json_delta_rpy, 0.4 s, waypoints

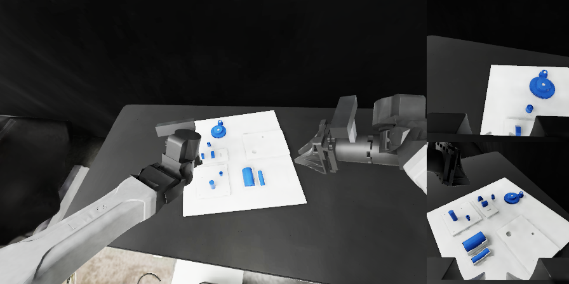R 437 -186 153, 32 80 -51, 91 -41 -6, 28. L 457 137 98, 81 23 -53, 26 -97 -3, 23. Camera 188 -39 598, 53 17 -83, 13 -98 -12

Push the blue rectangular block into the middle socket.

{"right": {"position": {"x": 0.2, "y": 0.0, "z": 0.1}, "rotation": {"roll": 0.0, "pitch": 0.1, "yaw": -0.1}}, "left": {"position": {"x": -40.7, "y": 59.7, "z": 30.0}, "rotation": {"roll": 0.7, "pitch": 0.6, "yaw": -1.5}, "grip": 0.30}}
